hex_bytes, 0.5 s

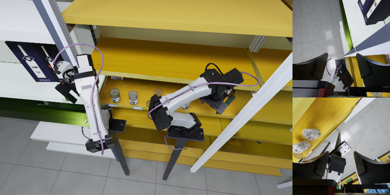R 325 642 449, 37 87 31, 66 -2 -75, 78. L -350 564 482, -82 50 27, 31 -2 95, 87. Camera 841, 0 79 62, 100 0 0

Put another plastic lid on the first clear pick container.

863A9C8837577EA9721A577F8877B56187B585B000
